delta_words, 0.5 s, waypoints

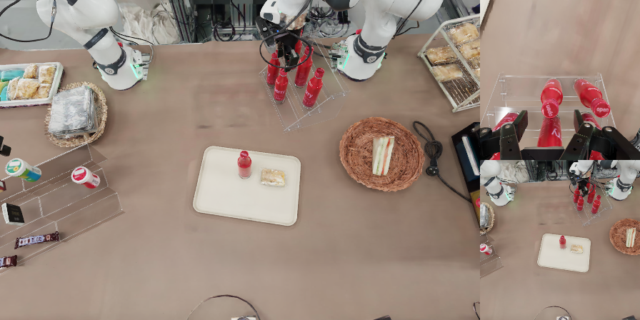R 130 726 661, 0 100 0, -30 0 95, 62. Camera 950, -3 93 37, 100 4 0

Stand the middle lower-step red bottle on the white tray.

R right 4 down 50 near 1 tipaway 0 open 1
